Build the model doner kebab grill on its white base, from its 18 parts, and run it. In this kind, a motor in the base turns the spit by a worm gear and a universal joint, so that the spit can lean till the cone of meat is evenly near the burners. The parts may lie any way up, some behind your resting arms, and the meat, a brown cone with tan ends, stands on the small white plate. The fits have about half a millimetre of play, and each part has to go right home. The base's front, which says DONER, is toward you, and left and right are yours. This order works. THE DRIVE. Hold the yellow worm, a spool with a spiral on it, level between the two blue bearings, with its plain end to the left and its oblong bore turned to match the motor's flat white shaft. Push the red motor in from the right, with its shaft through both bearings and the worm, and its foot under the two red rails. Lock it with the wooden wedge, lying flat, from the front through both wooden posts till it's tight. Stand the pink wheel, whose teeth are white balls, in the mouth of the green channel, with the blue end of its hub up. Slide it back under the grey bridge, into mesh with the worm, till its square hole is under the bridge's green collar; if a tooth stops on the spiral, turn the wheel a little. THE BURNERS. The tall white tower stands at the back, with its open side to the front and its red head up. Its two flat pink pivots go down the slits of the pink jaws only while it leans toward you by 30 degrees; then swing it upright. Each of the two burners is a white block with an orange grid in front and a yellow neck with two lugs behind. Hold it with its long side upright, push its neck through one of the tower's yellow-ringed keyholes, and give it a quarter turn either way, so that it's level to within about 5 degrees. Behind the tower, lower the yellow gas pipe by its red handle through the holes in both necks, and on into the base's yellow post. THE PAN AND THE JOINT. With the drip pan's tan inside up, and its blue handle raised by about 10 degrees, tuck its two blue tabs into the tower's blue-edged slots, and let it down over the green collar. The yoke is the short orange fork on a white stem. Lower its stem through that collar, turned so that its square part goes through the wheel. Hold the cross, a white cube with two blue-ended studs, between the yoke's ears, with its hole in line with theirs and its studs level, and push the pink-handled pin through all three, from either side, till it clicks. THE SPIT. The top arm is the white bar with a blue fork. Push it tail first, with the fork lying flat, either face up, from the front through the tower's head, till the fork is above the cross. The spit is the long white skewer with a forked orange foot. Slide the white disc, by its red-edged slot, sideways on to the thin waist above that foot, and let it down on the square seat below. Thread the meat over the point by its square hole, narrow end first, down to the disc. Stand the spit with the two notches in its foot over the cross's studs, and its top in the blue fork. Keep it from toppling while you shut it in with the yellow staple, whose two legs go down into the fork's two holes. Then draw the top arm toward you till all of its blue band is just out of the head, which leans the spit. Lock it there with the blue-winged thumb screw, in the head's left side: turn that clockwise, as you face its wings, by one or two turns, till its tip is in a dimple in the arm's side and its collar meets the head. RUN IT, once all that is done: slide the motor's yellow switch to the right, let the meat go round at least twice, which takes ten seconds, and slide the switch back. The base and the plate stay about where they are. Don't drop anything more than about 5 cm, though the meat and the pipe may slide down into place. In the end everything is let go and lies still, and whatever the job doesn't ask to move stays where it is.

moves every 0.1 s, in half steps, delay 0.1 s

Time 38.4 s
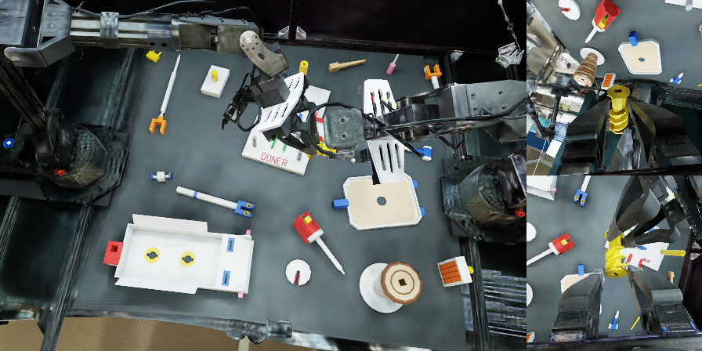C567 R533638323457587524487468594028 L524645323549576457531531590017

R498500501502498499514
R499500503502500499513
R499498503502500499511
hold
L500494500
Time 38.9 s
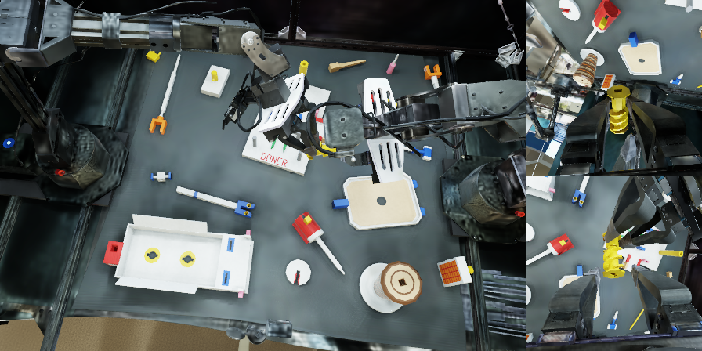C567 R532638323457587525487467594040 L524645323548576457531532590017

L499494498
R501504497 L498496501
L499494498
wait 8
R509478497499500503500
R516458492499502504500
R522444490498502507500
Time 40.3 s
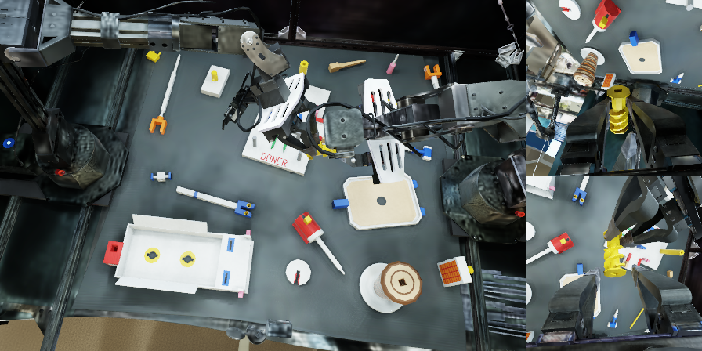C567 R533637323458587524487468594040 L524645323549576457531532590017

R522440490498502507500
R520452491501502502500
R518462490502500499500
R511474494
R506482500
